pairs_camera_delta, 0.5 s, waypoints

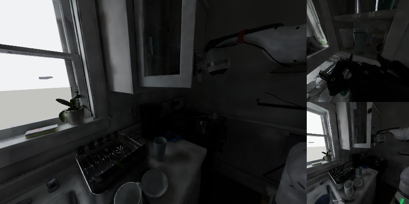R 121 -196 688, -94 10 33, 30 -22 93, 87. Camera 551, -3 -97 -23

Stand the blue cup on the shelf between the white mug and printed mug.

position x=+1 y=+7 z=-2 rotation rx=-0.5 ry=-0.9 rz=-2.1 grip=+1
